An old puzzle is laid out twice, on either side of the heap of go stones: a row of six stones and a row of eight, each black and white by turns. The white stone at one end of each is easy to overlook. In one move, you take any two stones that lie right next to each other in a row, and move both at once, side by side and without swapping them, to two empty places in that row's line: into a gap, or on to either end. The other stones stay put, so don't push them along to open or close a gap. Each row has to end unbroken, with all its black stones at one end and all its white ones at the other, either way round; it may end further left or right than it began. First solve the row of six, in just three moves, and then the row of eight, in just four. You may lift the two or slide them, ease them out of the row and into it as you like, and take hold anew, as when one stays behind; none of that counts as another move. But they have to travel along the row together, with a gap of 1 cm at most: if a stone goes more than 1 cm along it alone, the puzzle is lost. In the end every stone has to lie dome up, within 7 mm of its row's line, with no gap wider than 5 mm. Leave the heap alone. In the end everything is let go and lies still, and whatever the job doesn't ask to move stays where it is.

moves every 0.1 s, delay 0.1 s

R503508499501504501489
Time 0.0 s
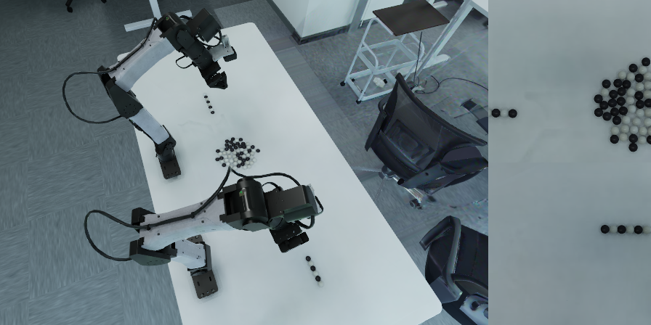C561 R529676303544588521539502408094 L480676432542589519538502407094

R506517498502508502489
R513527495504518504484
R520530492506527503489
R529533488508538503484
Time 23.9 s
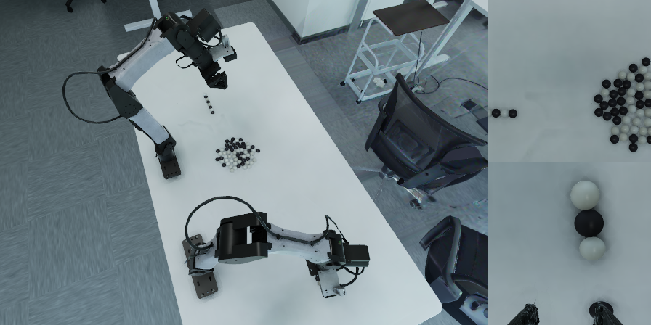C561 R564740285515599497403515482030 L480676432542589519538502407094

R503510477501508506500
R500513483501506507500
R497513492501503506500
R496511497501502506500
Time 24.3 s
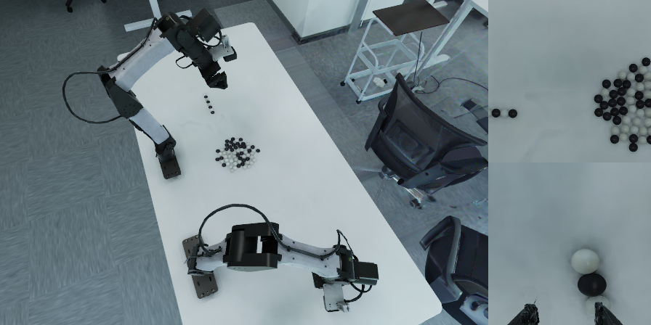C561 R566745277510599496401510490030 L480676432542589519538502407094

R497504499501501504500
hold
R499496499
R500495499
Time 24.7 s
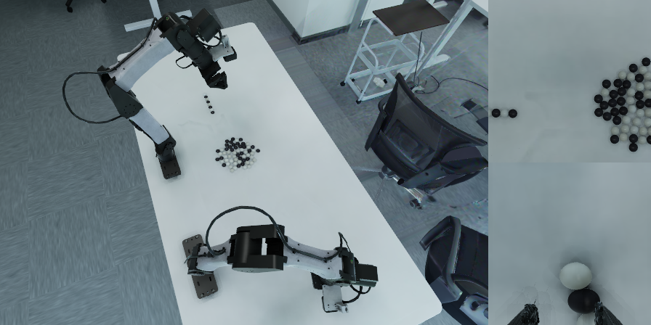C561 R565748277507600497401506491030 L480676432542589519538502407094

R500496499
R500497499
R498499499
hold
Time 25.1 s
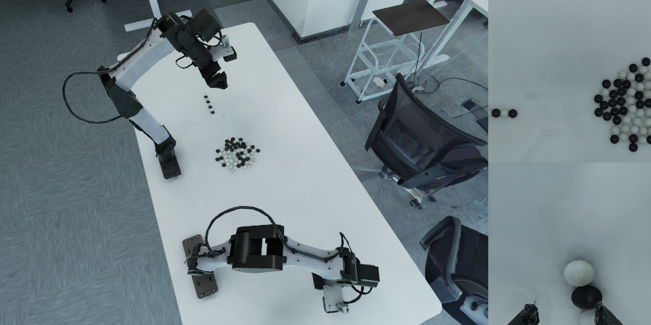C561 R566747277507600497401506491030 L480676432542589519538502407094

hold
hold
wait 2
R500504500500502500500
R499508500501505502500
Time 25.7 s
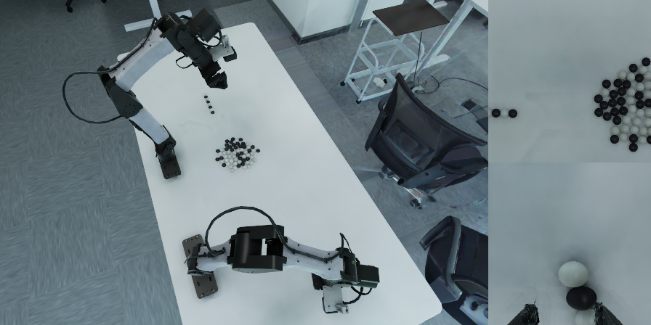C561 R565747276506600497400505492030 L480676432542589519538502407094

R497511499501505503500
R497513498501505503500
R497510499501503502500
R498507499
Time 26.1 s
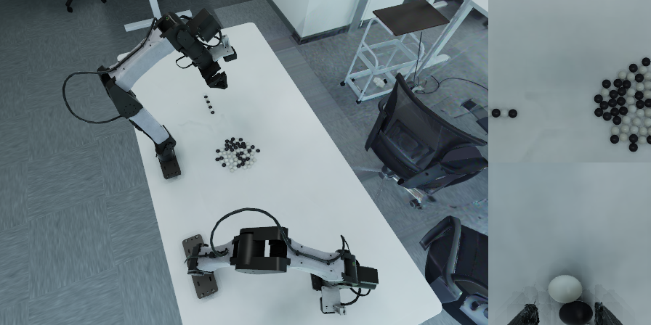C561 R564750276502600497400502496030 L480676432542589519538502407094

R499506500500501501500
R498506501
R499505501
R499503501
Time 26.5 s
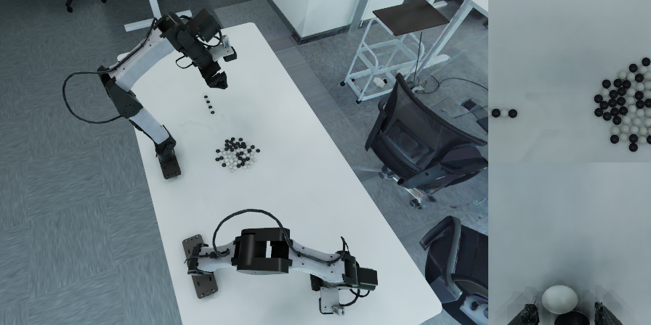C561 R564752276501600497400501497030 L480676432542589519538502407094

R500502501
R500502501
R500502501
R500502501
R500502501
R499502500
R499502500
R499502500
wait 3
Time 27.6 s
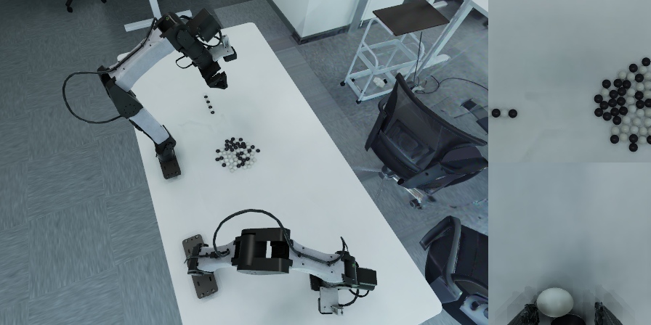C561 R563752276500600497400500498030 L480676432542589519538502407094

hold
R504492499500500497500
R506484499500500495500
R508480502500500494500
R509477505499500493500
R509476508499500493500
R509475509500500493500
R508477506500499494500
R507479503500499494500
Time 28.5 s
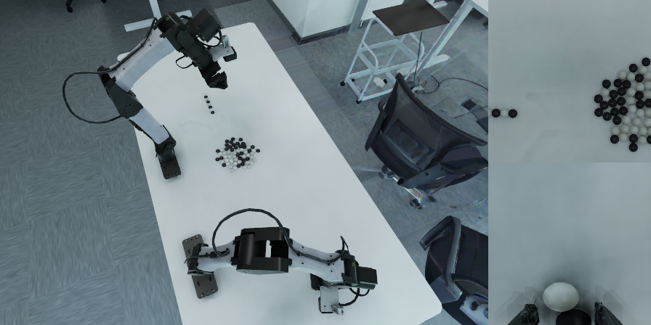C561 R564751276502600497400502499030 L480676432542589519538502407094

R506481500500499495500
R505483498500499495500
R505483498500499496500
R505483499500499496500
R505482501500499496500
R505482501500499496500
R505482501500499496500
R505482500500499496500
R505483500500499496500
R504485500500499496500
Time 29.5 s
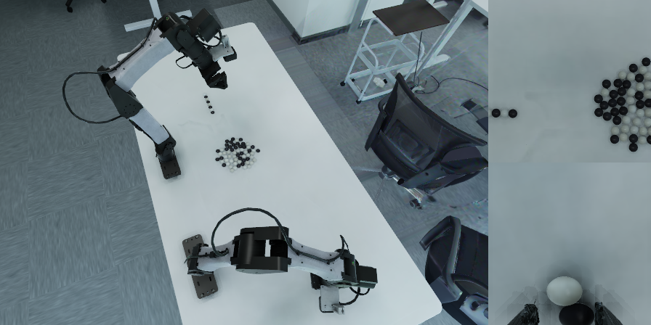C561 R564750277503600497400503499030 L480676432542589519538502407094

R503490501
R501496501
hold
hold
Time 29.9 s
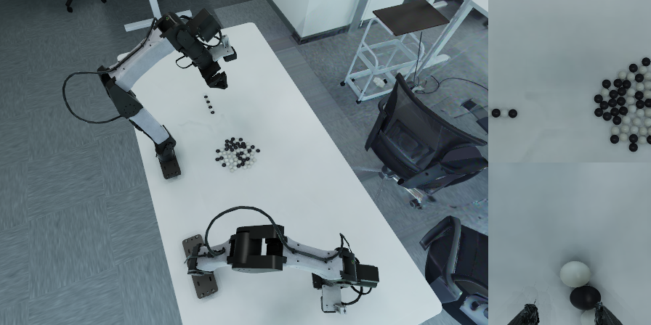C561 R565747277506600497400506498030 L480676432542589519538502407094

hold
R499504500500500502500
R497508499500500503500
R495513499501500504500
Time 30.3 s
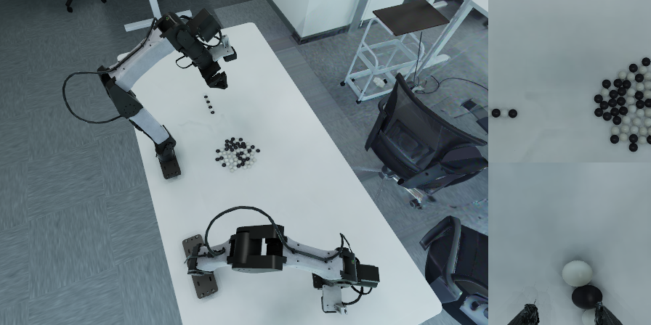C561 R566747276507600497400507498030 L480676432542589519538502407094

R493517499501500506500
R492519499501500506500
R492521499501500507500
R492522500501501507500
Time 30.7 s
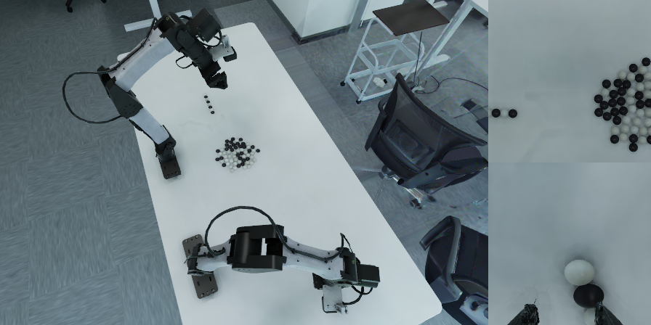C561 R566746276507600497400507497030 L480676432542589519538502407094

R492523500501501507500
R492521499501501507500
R492520499501501506500
R492519499501501506500
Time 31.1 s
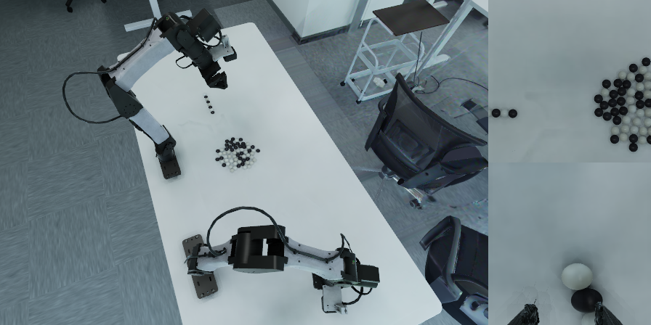C561 R566748277506600497400506497030 L480676432542589519538502407094

R493519499501501506500
R493519499501501506500
R492518500501501506500
R493515500501501505500
R495508500500501503500
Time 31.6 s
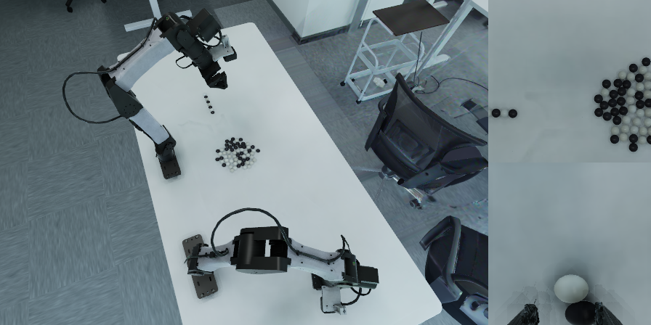C561 R565751276503600497400503497030 L480676432542589519538502407094

R496505500
R496505500
R496505500
R496505500
R497504500
R497503500
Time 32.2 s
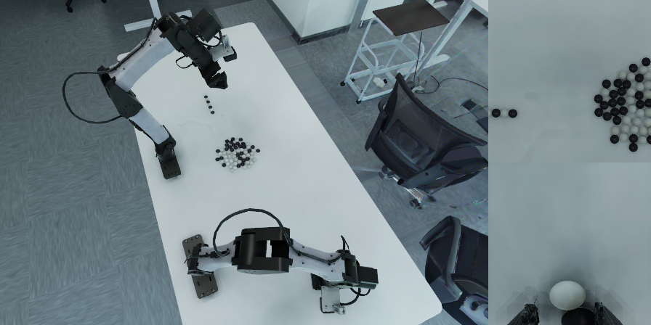C561 R564752276502600497400502497030 L480676432542589519538502407094

R497502500
R498501500
R498501500
R498501500
R498501500
R498501500
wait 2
R501492499500500498500
R504484499500500495500
R505480501500500494500
R506477504499500493500
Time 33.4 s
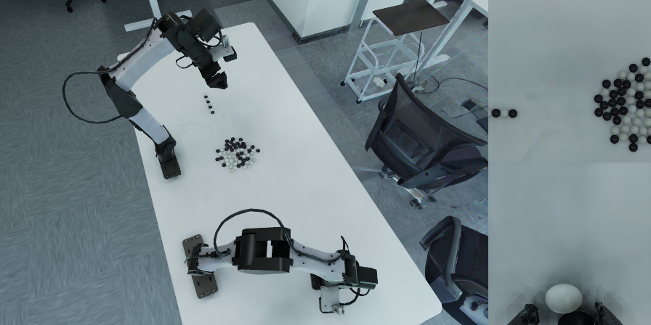C561 R564752276501600497400501498030 L480676432542589519538502407094

R507476505499500493500
R509475506499500493500
R509477503499499493500
R509478500499499493500
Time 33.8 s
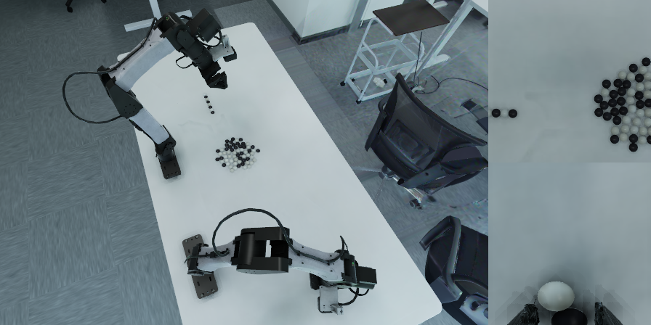C561 R563752277501600497400501499031 L480676432542589519538502407094

R508480499499499494500
R508481498499498494500
R508481498499498494500
R508481498499498494500
R508481499499498494500
R508481499499498494500
R508482499499498494500
R507486499500499495500
R505492499500499497500
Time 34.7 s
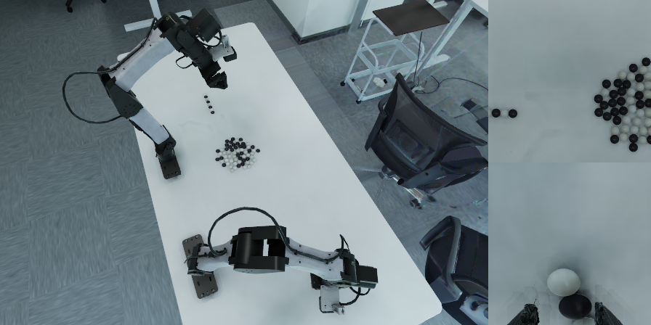C561 R564748276504600497400504499031 L480676432542589519538502407094

R503498500
R502500500
R502500500
R502500500
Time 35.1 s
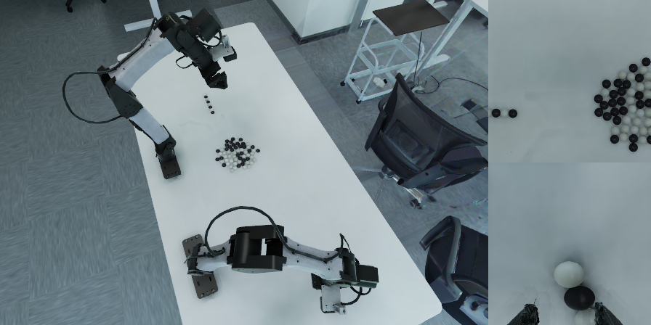C561 R565747276505600497400505498031 L480676432542589519538502407094

R502500500
R502500500
R502500500
R502500500
R502500500
R502500500
R502500500
R501504500500500501500
R500508499
R498512499500500503500
R495516499501500505500
